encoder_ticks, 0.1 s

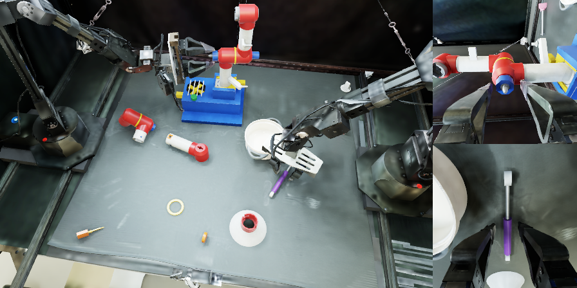R joints 2 4 41 0 44 120, -17 -178 15, 0 -2 -100, -45 -89 1, 32. L joints 41 6 50 35 -62 71, 215 64 204, 18 -98 0, -2 -1 -100, 41. Camera -426 -59 777, 53 9 -84, 15 -99 -2
2068,2097,2520,2048,2545,3408,32,2516,2119,2622,2451,1343,2856,41

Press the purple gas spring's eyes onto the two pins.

2069,2099,2523,2049,2542,3408,29,2516,2119,2622,2451,1343,2856,41
